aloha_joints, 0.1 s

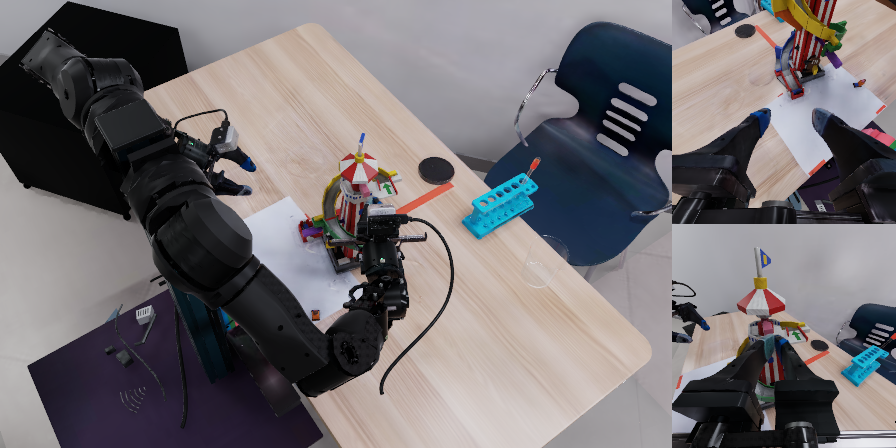R joints 31 49 -66 73 37 28 38, 330 -73 228, 50 87 0, 87 -50 0, 0. L joints 25 -71 38 111 -42 8 -11, 202 147 147, 66 -51 -55, -61 -79 0, 51. Camera -98 -572 1094, 33 47 -82, 83 -56 1
[0.432, -1.242, 0.666, 1.941, -0.735, 0.144, -0.198, 0.54, 0.541, 0.858, -1.160, 1.280, 0.646, 0.494, 0.668, 0.00]

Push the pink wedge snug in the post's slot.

[0.432, -1.242, 0.666, 1.941, -0.735, 0.144, -0.198, 0.56, 0.540, 0.866, -1.159, 1.292, 0.655, 0.499, 0.663, 0.00]
